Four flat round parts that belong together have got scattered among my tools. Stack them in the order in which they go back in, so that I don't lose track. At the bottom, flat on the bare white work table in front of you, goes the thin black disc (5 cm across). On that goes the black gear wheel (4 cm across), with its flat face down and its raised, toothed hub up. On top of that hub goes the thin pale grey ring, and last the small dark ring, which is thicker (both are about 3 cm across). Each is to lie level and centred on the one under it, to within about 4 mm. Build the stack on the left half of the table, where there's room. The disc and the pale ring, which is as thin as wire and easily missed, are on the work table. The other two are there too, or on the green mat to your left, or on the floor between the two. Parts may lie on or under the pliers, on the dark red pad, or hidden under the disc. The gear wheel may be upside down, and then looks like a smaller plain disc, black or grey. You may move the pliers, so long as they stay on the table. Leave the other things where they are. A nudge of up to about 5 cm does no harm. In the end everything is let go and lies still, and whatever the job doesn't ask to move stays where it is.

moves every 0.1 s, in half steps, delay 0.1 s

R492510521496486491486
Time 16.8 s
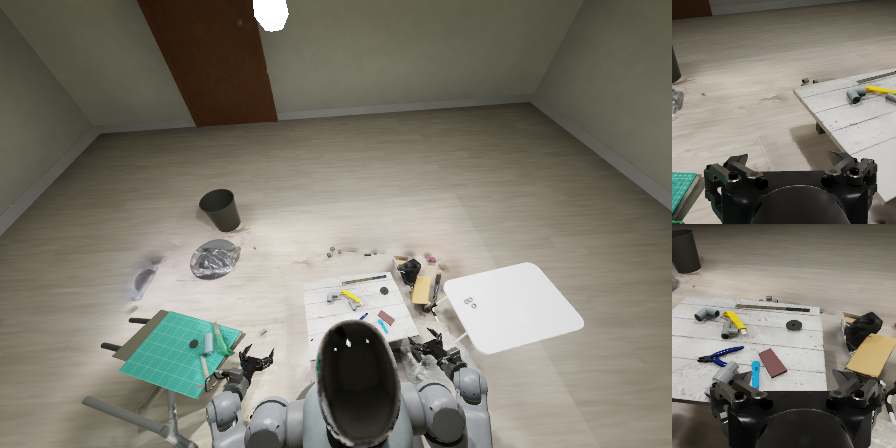C549 R581796343468558574593504537097e585758199 L416794328513561578598501482097e444760188

R486518542493474481487
R481520553493468479491 Le469472483
R480522550493466479500e639486589 Le460462478
R482524549491466479500e638472599 L503504497
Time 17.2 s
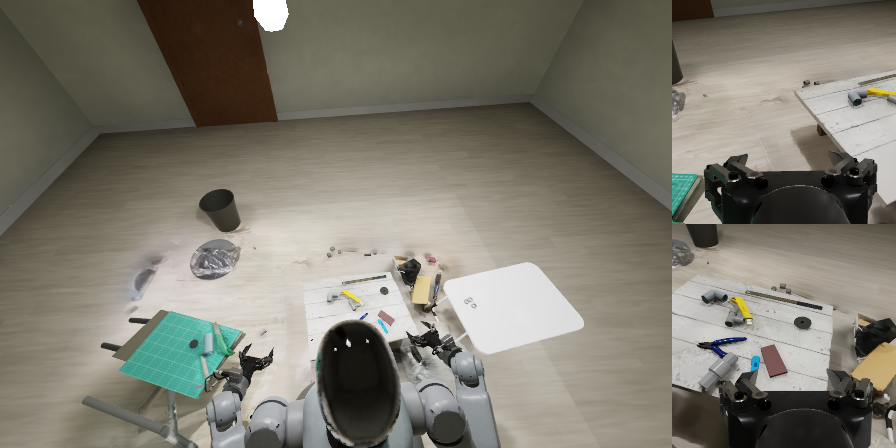C549 R578800351463565566585496552084e602760210 L416794328513561578598502482097e441758187

R485524548490466476500
R486522544491470479500 L471506506495508505469e417466499
R487520538493474481500 L443516511489516511469e366454512
R489518530494478486500 L429522507486516513478
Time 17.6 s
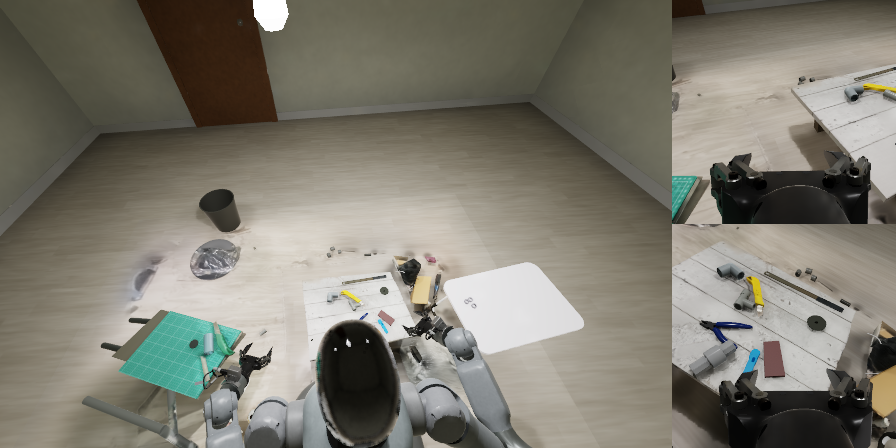C549 R574803360460574554571488570084e624755231 L413795329516563576597503477080e431754187

R491518531494478484500 L433522508485516510494
R491520533494478484500 L428520511484518512500
R492520529494480486500 L430518512488516513500e397444535
R492520529494480486500 L428518511488516513500e402438537
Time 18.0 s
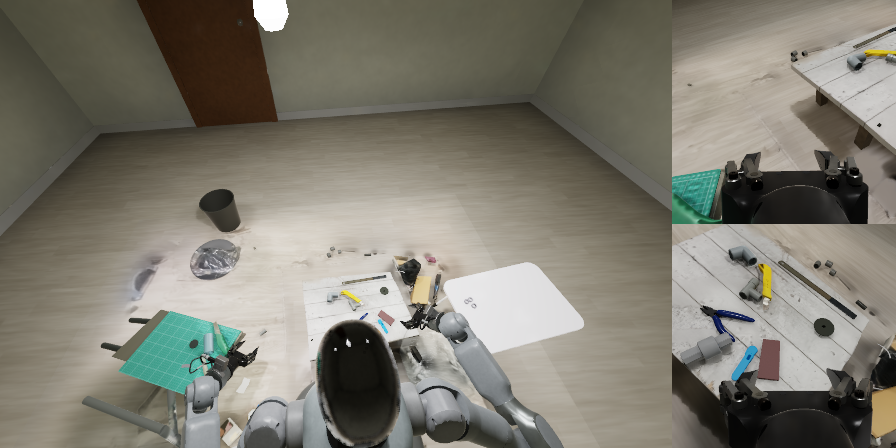C549 R571806367460580545558484580084e635748249 L400798331519572566593509463067e409747194

R491520533492478483500e539442598 L429524509484518512500
R494520529492478483500e530444594 L430520512487516511500
R501524527492478483500 L431520510487516511500
R494526527492478483500 L428522511486518513500
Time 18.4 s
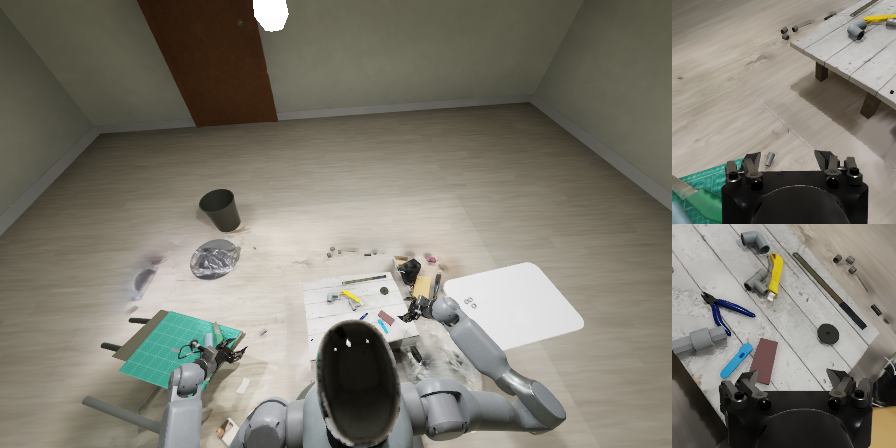C549 R569809375462585536543482588084e641741267 L387802332521580556586512450066e392738203

R492524527494480486500 L432520514486516513500e436442559
R489524526493480488500 L434522513487516511500e440442560
R487524530494480486500 L432522512487518511500
R486520529493482488500 L432522512486516513500
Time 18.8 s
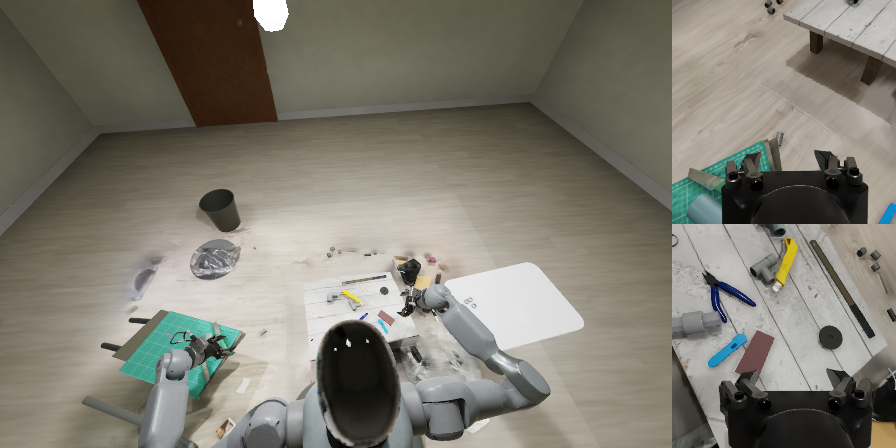C549 R568812381467591527527481595084e638742281 L373805334521587545577514438066e380728214

R484522529493480488500 L434522513486516513500
R486522534494478486500 L434522515486518513500
R485520531493480488500 L434522513487516511500
R485520531493480488500 L434520515487516511500
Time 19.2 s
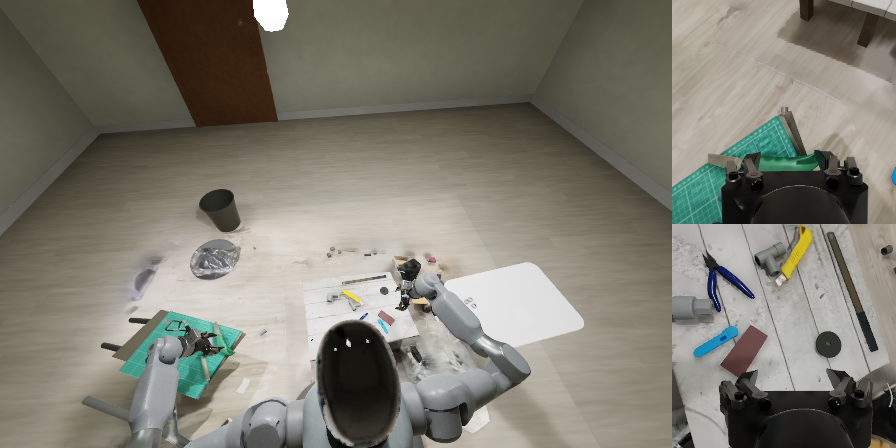C549 R565816388473595519510483598084e632746295 L359809336518593533567513427066e372719228

R487520532494480486500 L431520516487518511500
R485518531493482488500e469488564 L435518517489516511500
R485518531493480488500e469482564 L434522515486516513500
R491522531494478486500 L431524516486518513500
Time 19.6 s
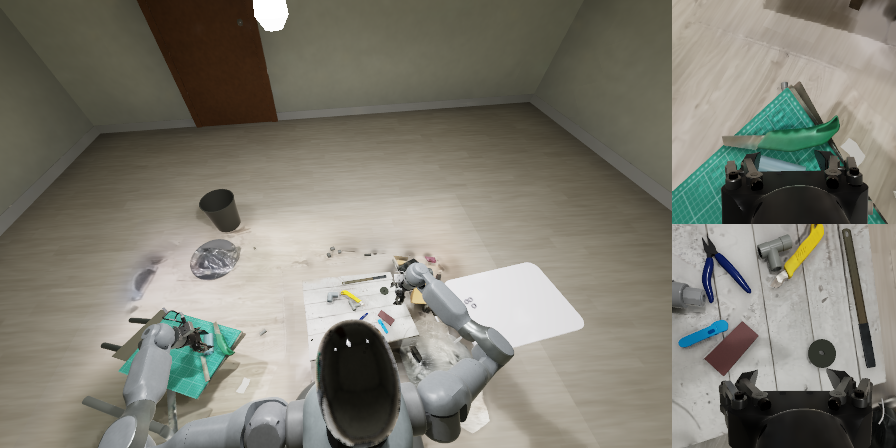C549 R563818395480597512494487599084e625746308 L346812338514597521555510417066e367709245

R490522528494480486500 L431520516488516513500
R487518532494480486500 L430522512488514513500
R486516534494480486500e459472563 L433522516488516513500
R486516529493482488500e463466558 L438520520489516511500
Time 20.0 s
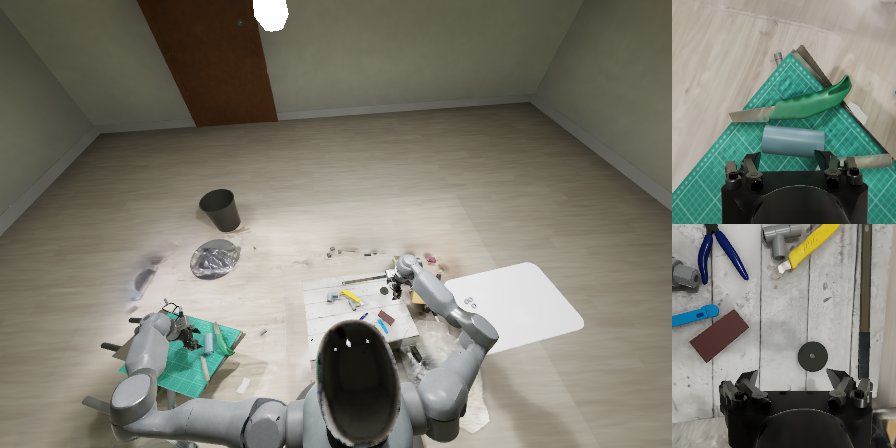C549 R561822401489599505478492597084e618744319 L332816340508599510543506410066e367701264

R498516516496490491500 L460514516494510507500
R497514512496492493500 L467512514496506507500
R498510516498490493500e479476529 L473514515496508505500
R493506517498490493500e481470530 L478514521496510505500
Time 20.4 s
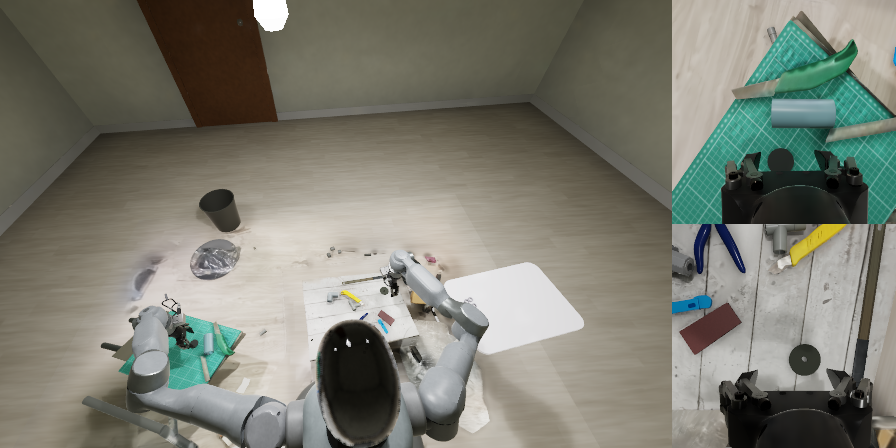C549 R559824405495600502469497595084e612740327 L323818340503600503535501406066e369700278

R503510511498492493500 L480512519498506506500
R498510508497494495500 L488510521501506504500
R498506508499496496500 L494510521502506501500
R498502508499496496500e491472518 L496510522502504501500
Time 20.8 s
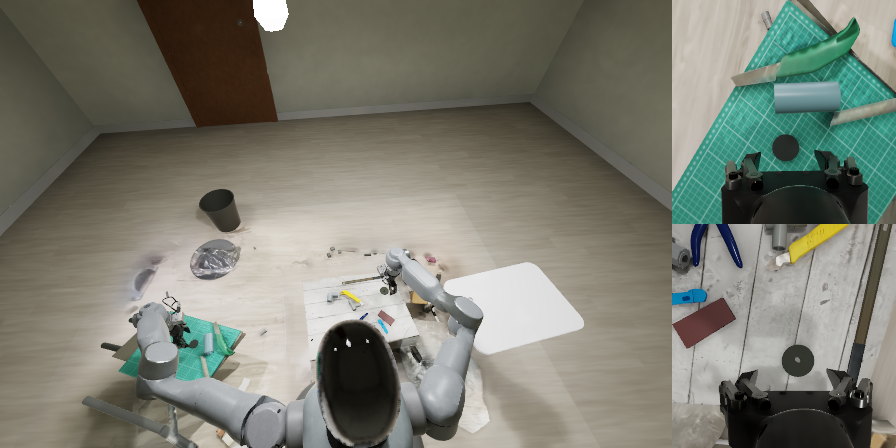C549 R559825408498600500464499593084e609736331 L318819340499600499531499405066e371702284

R500502506e493466519 L496510522499504502500
R507504506499496496500 L500512523
R503508503499496496500 L500512523502504501500
R498504506 L499510518
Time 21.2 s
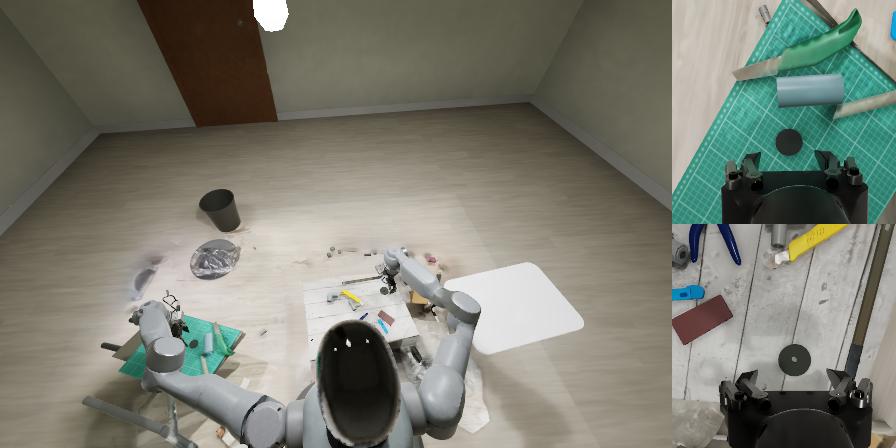C549 R558825409500600500462500592084e607732334 L316819341498600497529498404066e373704288

R499500504e495482509 L507510521
Re498482508 L511510520
R506500500 L513510520
R504502499 L515510521
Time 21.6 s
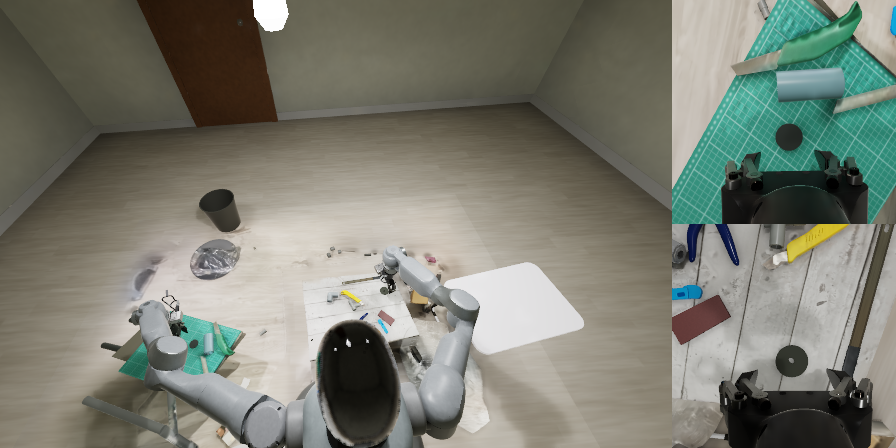C549 R558825409501600500461500592084e606730335 L314819341497600496529497404066e373705289

L515510521
L509506513
L504504507
L501502504
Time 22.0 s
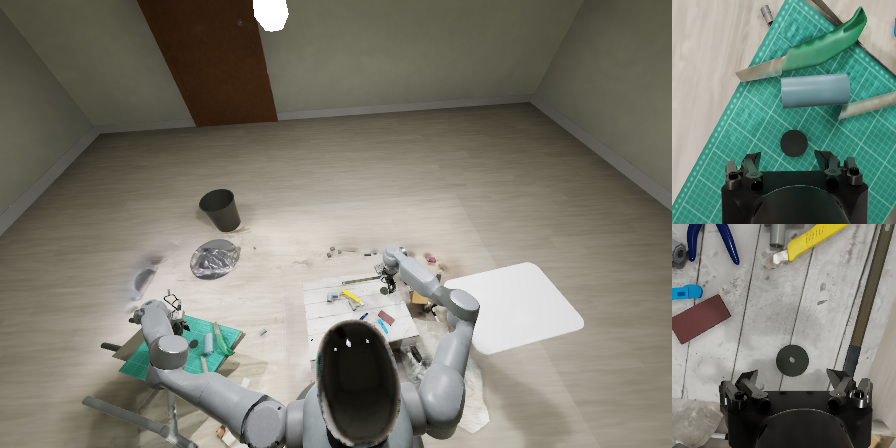C549 R558826409501600500461501592084e606730335 L315820343498600498528499404066e374705290

hold
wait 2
R497518503498498499500 L503528490
R493538504 L504556478500502500500
R492536500 L505548476
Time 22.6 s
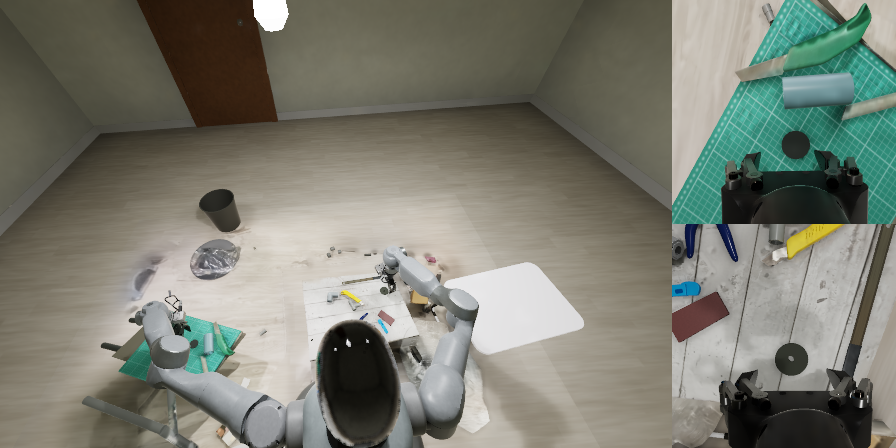C549 R558828410501600500460501592084e605730336 L315824342498600499528499404066e374707290

R495530496 L505532491
R498528499e492496506 L501528502
R499526498e494492507 L499522502
R502518499 L496514499
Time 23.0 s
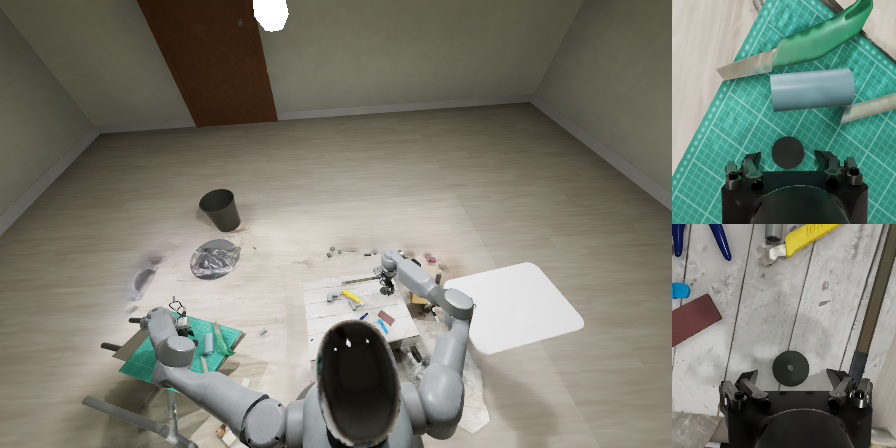C549 R557834410501600499460501592084e603732337 L316832340498600498527499404066e375711292

R498510499 L498506501
R496506499 L499504502
R497506497 L501502504
R497506497
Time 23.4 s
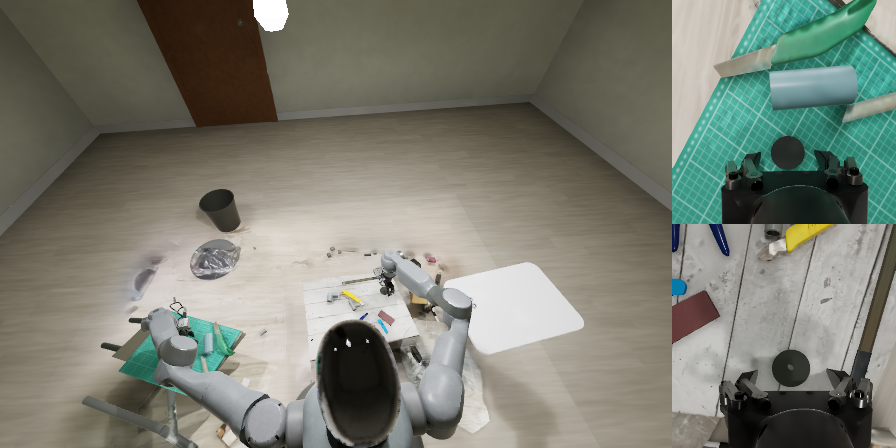C549 R558835410502600499460501592084e602732337 L316833340498600498527499404066e375713292

R497504497500500500460e499488504 L499500502500500500461
R497502497500500500460e499488504 L499500502500500500461
R501500498500498500461 L499500502500500500472
R499502498500500500480 L500500500500500500489
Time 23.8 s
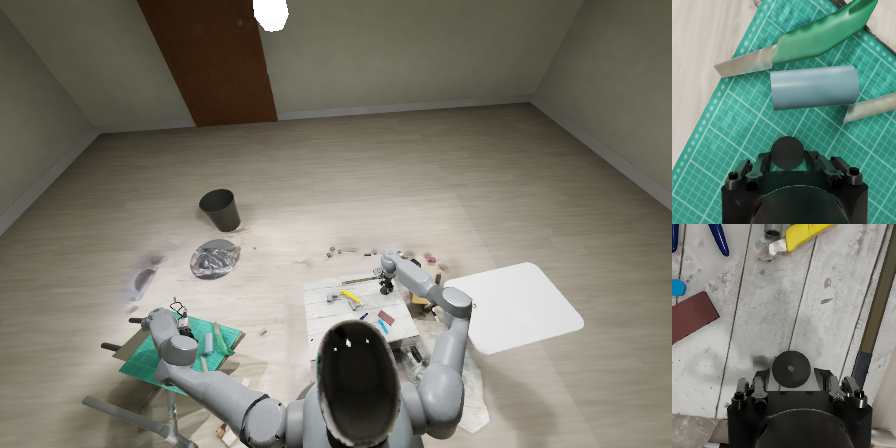C549 R557836410501600499460501592051e602730338 L316833340498600498527499404040e375713293

R499502498500500500488 L500500500500500500489
R498502499500500500488 L500500500500500500489
R498500499499500502488
R498488499 L500488500
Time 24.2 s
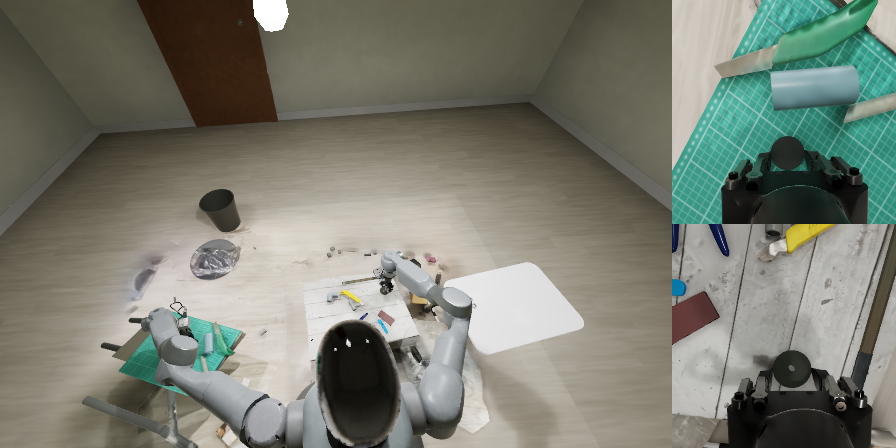C549 R557836410501600499460501592047e603730337 L316833340498600498527499404040e375713292

R502476501 L500476500
R501450502 L498452499
R499432502 L501436498
R498452506 L504458501
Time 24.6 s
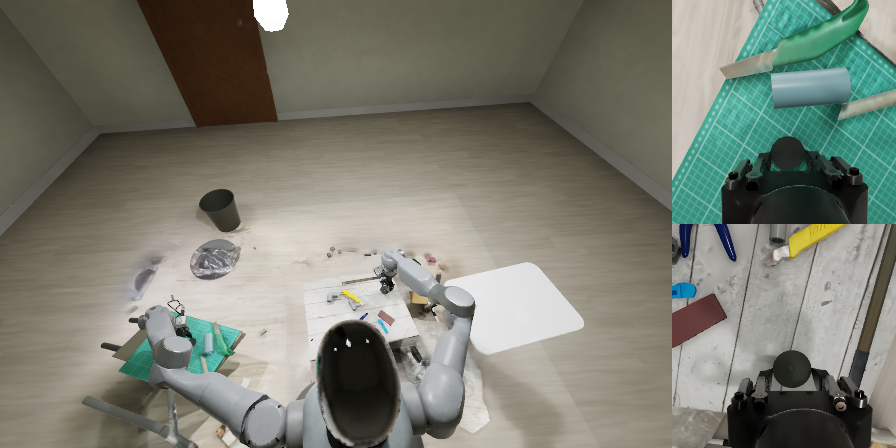C549 R557830409501600499460502592047e604728337 L316826340497600498527498404040e374709290

R499482504e503484503 L506490502
Re499490504 L503502497
hold
hold
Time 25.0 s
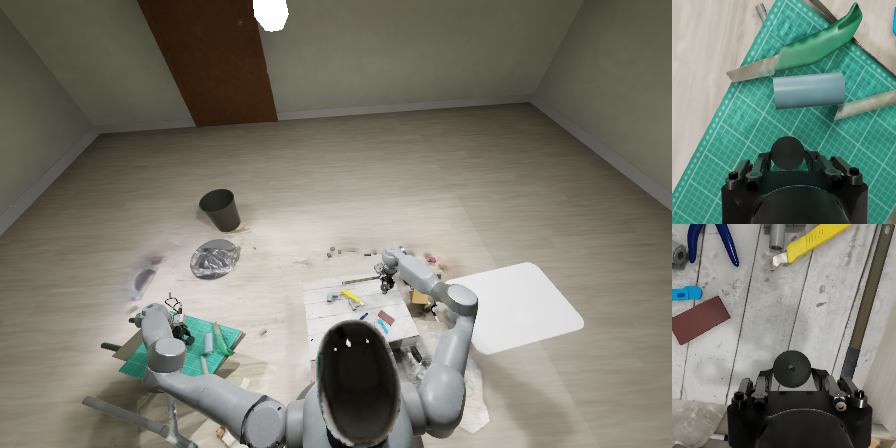C549 R557826410501600499460501592047e605725337 L316823341498600498527499404040e373705288

hold
hold
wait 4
R477490485501494498490 L525482501500500492490
R454482472501490498490 L549466503500500484490
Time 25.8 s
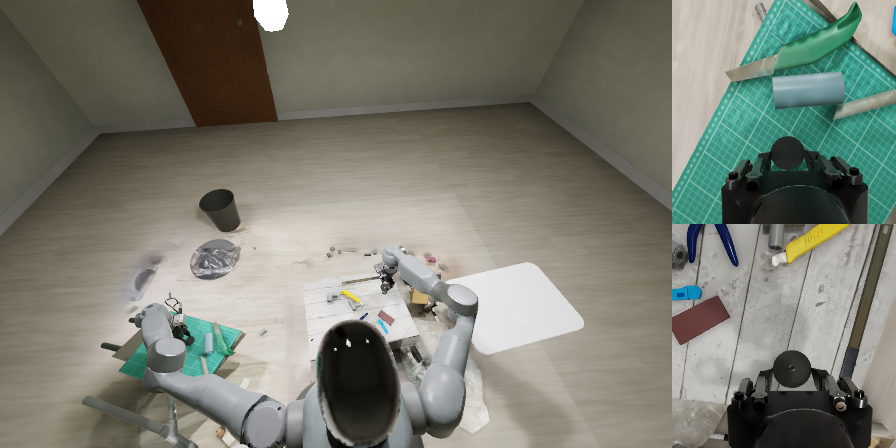C549 R557825410501600499460501592047e605724338 L317822340499600498527498404040e372705287

R439476466500486500490 L559458510503500480490
R457484475500490500490 L543472510502500486490
R456494473500488500490 L547478509502500484490
R447500466498486499490e484480512 L562476507502500480490
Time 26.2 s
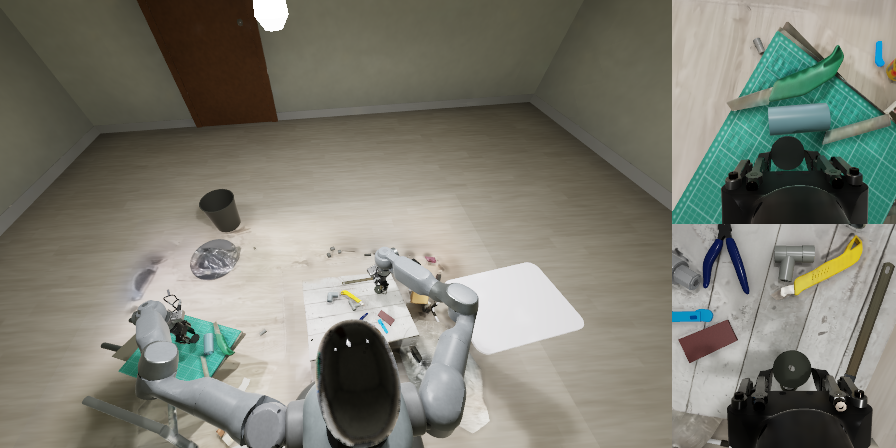C549 R547821404501600500454501589047e605722338 L327815341510599498528495404040e371701283

R432500460498482499490e479478517 L568474509504500478490
R456500473501488498490 L548482507502500486490
R454502471500488500490 L550490506502500486490
R447500468500484500490 L566490508502500480490
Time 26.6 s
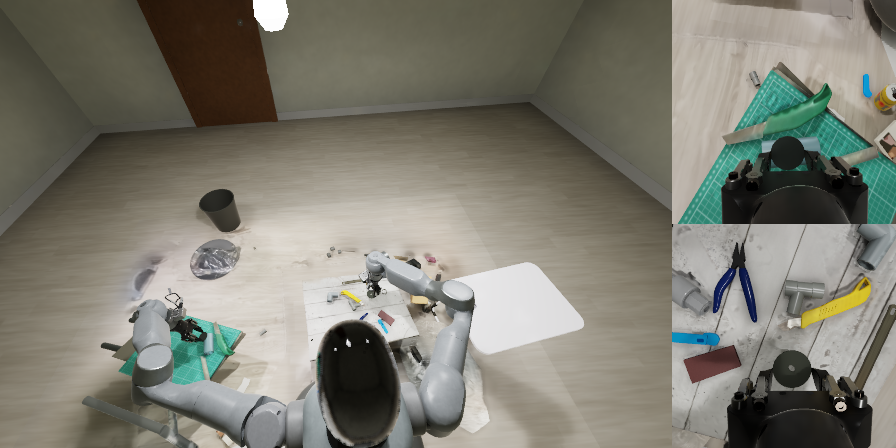C549 R537821398501600499446501584047e602720341 L338811342523597499527493404040e370700280

R432500460500482500490 L575490507500500477490
R454500472500488500490e475482516 L548496505502500486490
R454502472500486500490e473478515 L549498503502500484490
R450502469501484498490 L563494503502498480490
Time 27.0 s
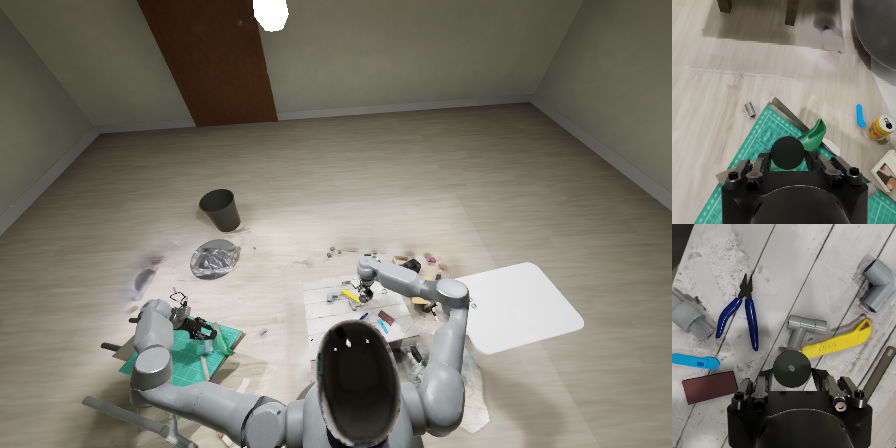C549 R526821392501600500438501579047e598719343 L350809343536593500526490404040e370700279

R433504456499482498490 L573494506500500477490
R452500472500488500490 L551496504500500485490e502496507
R454500472500488500490 L549498503500500485490
R446500470500486500490e463488514 L565494504502500480490
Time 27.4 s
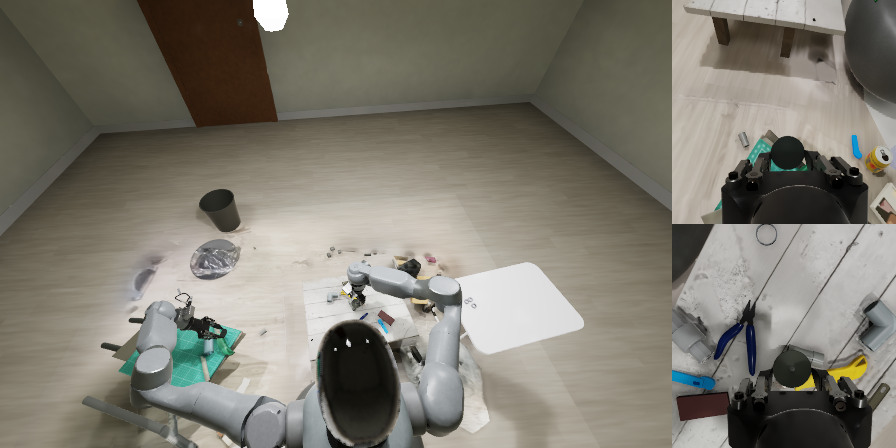C549 R516821385501600500431501572047e592717345 L362808344548588501526487404040e370701279

R432500460500482500490e453486518 L574496502502502480490
R454502472501486498490 L551496502502500486490
R454504471501486498490 L551496502500500484490
R445504466500486500490 L563494503500500479490
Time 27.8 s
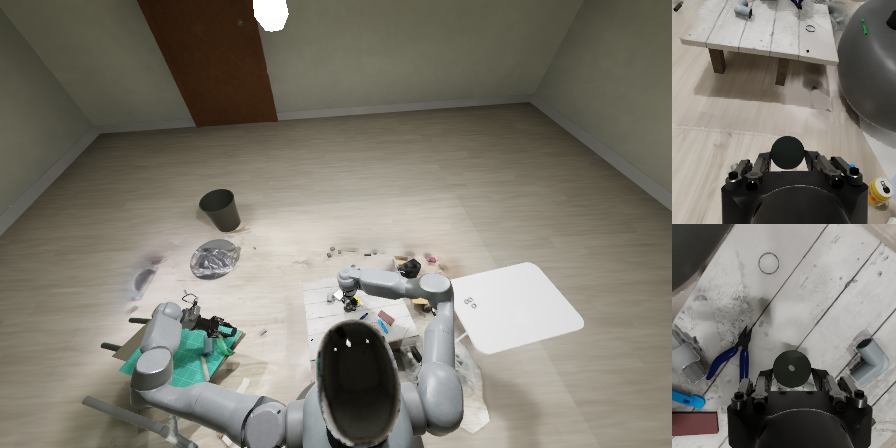C549 R506821380501600500425501566047e586716348 L373807345558582502524485404040e370701279

R435504459500482500490 L574496504500500479490
R454504471500488500490 L551496504502500486490
R460518474498490499490 L551498502502500486490
R456534473498490499490e452510507 L563494505502500480490
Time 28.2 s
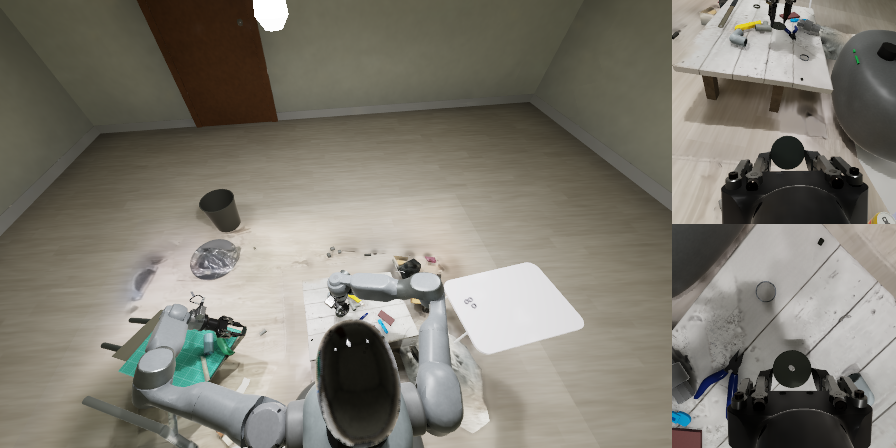C549 R495822373501600500419501558047e578717350 L387805346569572503523482404040e370703279

R447542466500488500490e445516505 L576494505500502477490e504508516
R465528476501492498490 L551498504500500485490
R484524489 L550498500500500485490
R498526501 L563496503502500480490
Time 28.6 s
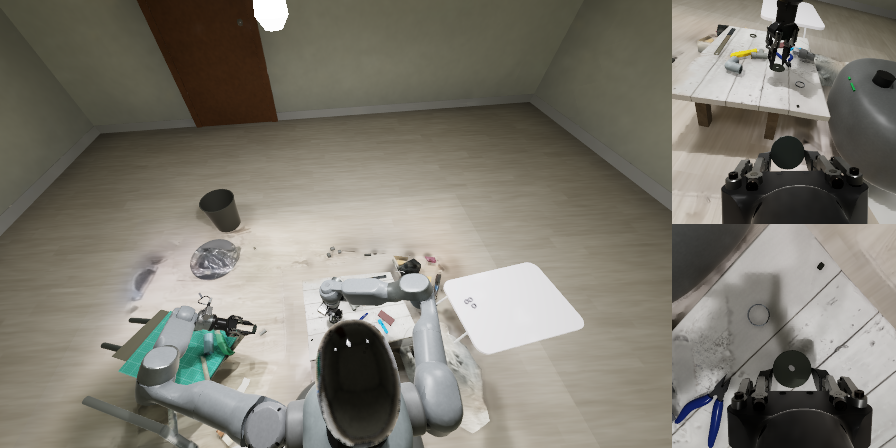C549 R488828368501600500415501553047e570719351 L398804347577564503521480404040e370704281

R502532501 L576494503502502478490
R501524498 L551496502500502485490
R501516498 L551496502500500485490
R500514500 L565494506502498480490
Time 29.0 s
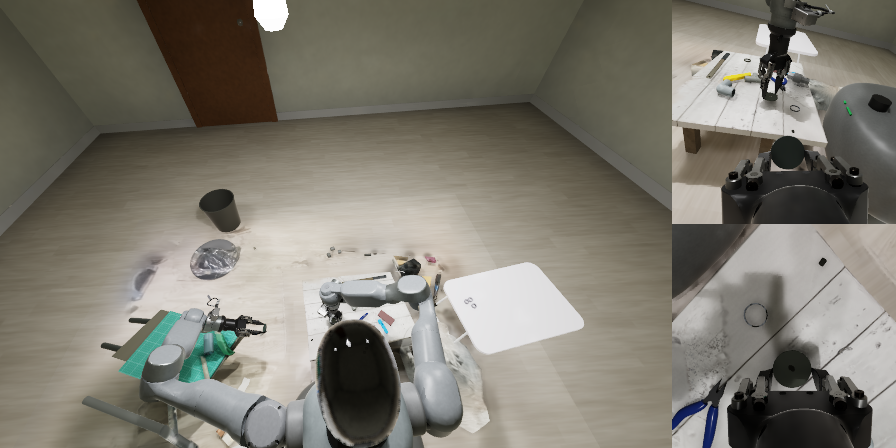C549 R487832368501600500416501554047e569722350 L411803348586552504518478404040e371707283

R500516500 L576494503502500478490
R498514499 L551498502500502485490
R498510499 L551496504500500485490
R500508500 L563494505502498480490
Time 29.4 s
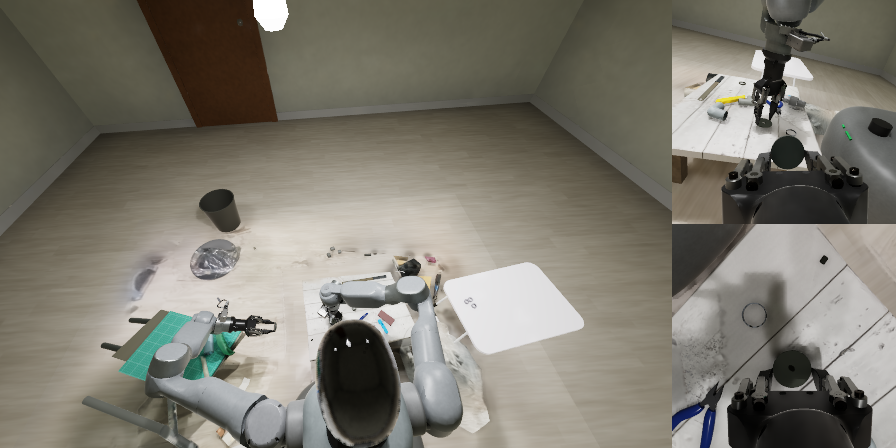C549 R487835369501600500416501554047e568723350 L423802349592540505516476404040e372710286

R500508500e501516496 L574494502502500478490
R500508500e503516497 L552496500500502485490
R499504498 L551494504500500485490
R502502501 L563492505502500480490
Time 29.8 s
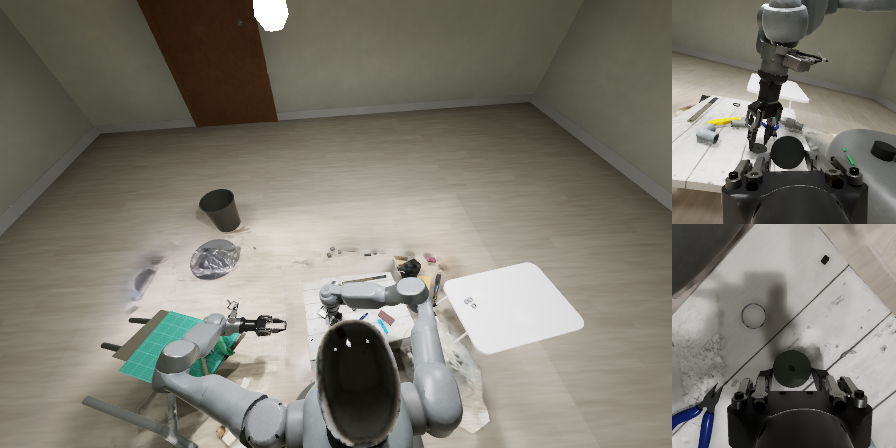C549 R487836368501600500415501553047e568725350 L435800350596528506513475404040e374714289

R502504501 L576494503502500478490
R502504501 L552498500502500486490
L549496501500500485490
L562492507502500480490
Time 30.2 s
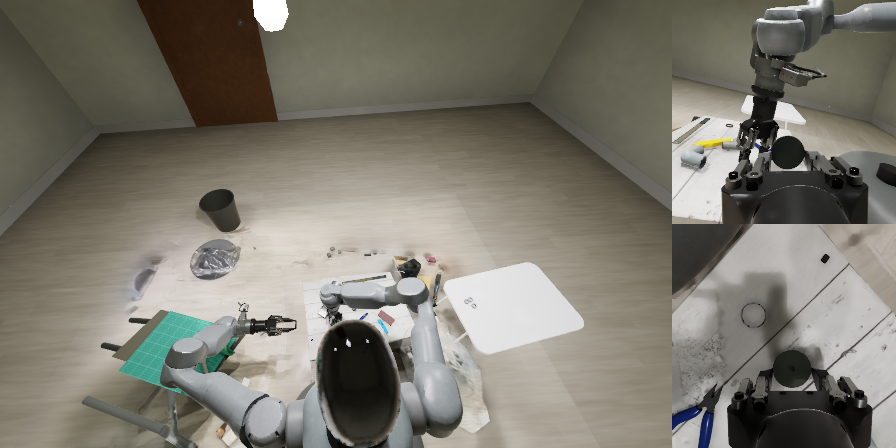C549 R487836368501600500415501553047e569725350 L446799350598516506510475404040e376718292

L576494503502500478490
L549496501500500485490
R500502500500500500518 L519498499500500494490e510506515
R498502499500500500518 Le506498510
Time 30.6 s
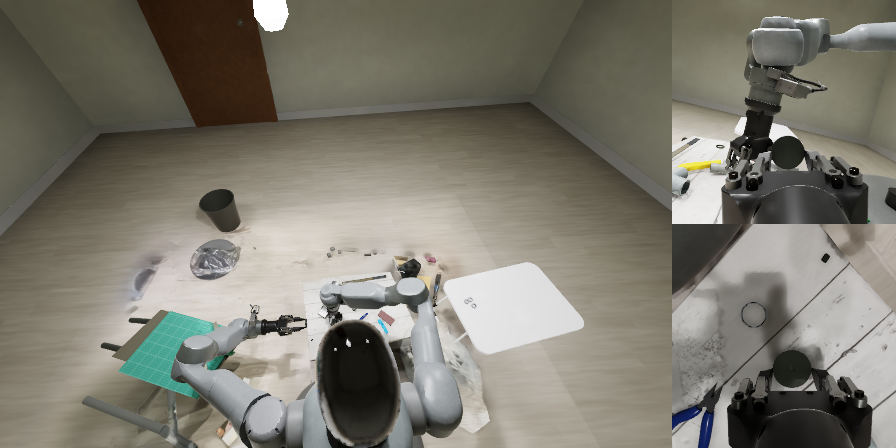C549 R487836369502600500415501553049e569725350 L458798351600502507507474404040e379724297

R498500499500500500514
hold
hold
hold
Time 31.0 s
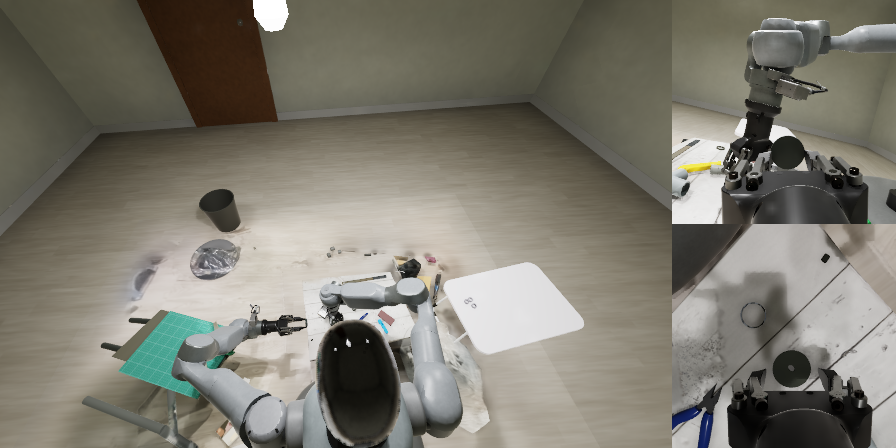C549 R487837369502600500415501553064e569725350 L458798351600502507507474404040e380724298

hold
R500484500
R500468500
R498444499501498511493
R496432499502496521493
R500434500502496523495
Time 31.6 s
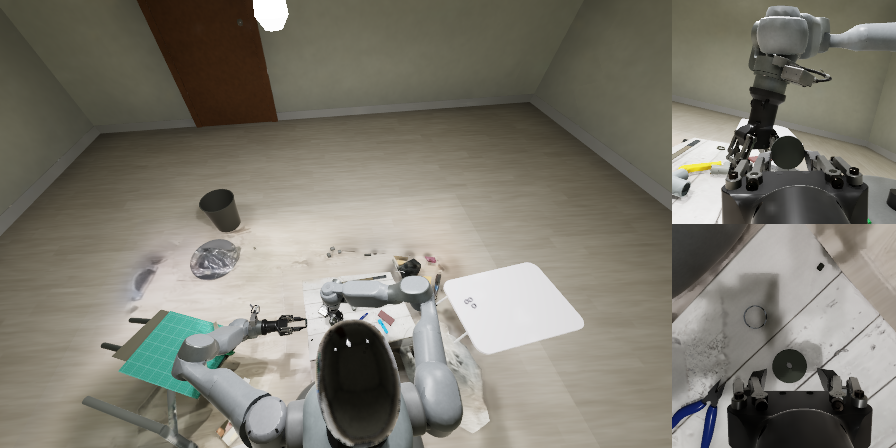C549 R486829368497600501415497552061e573722349 L458798352600502507507474404040e380724298

R498442493503496528500
R495448488503494532500e594510470
R496462484503494534500e594524462
R492474483502494536500
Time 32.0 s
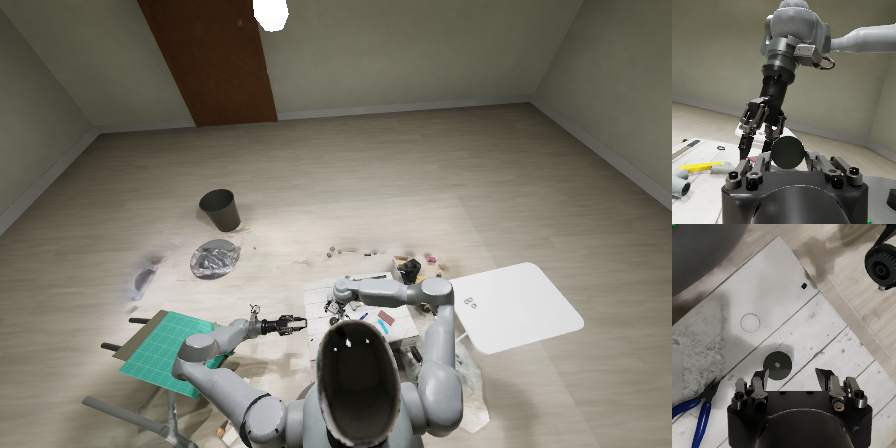C549 R485817367476597503415477548058e589721346 L458798352600502507507474404040e380724298

R495478482502494536500
R494480484504494537500
R497480482505494535500
R497482482503496534500
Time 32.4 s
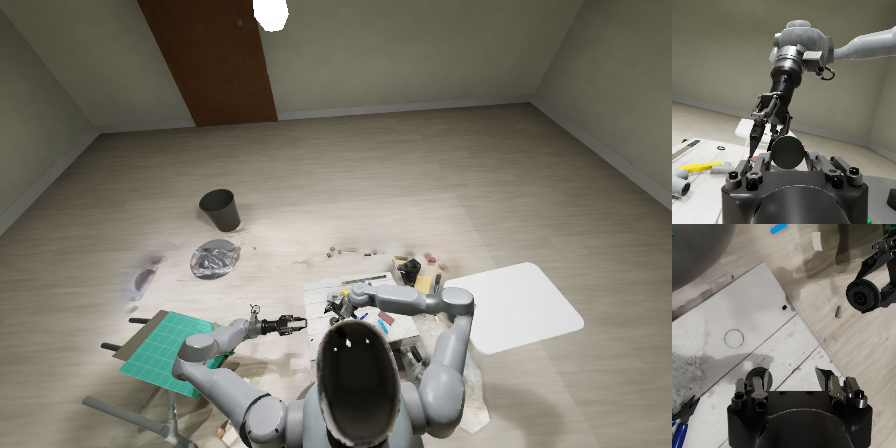C549 R482812364450587503422454542058e605726337 L458798352600502507507474404040e380724298

R494480484503496534500
R497482482503494534500
R494480484503494534500e543530452
R496482484503494534500e536532454
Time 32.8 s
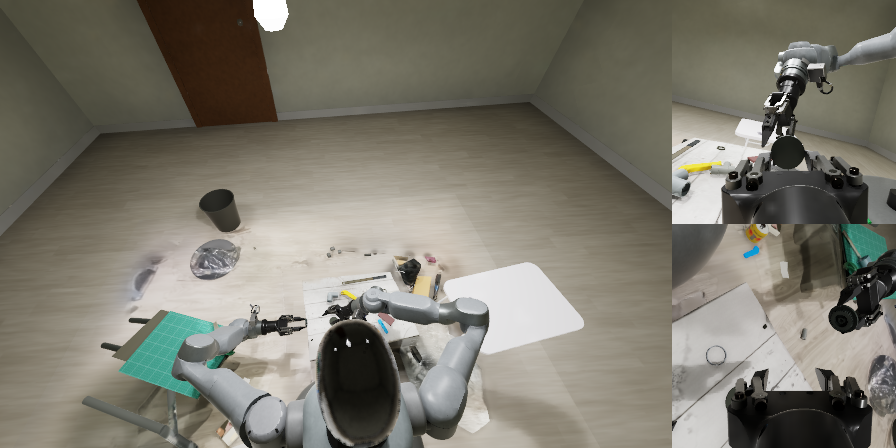C549 R479808360429571502435434537058e615730328 L458798352600502507507474404040e380724298

R494480486502494536500
R496484491503496534500
R494488492503496532500
R488488490503496532500
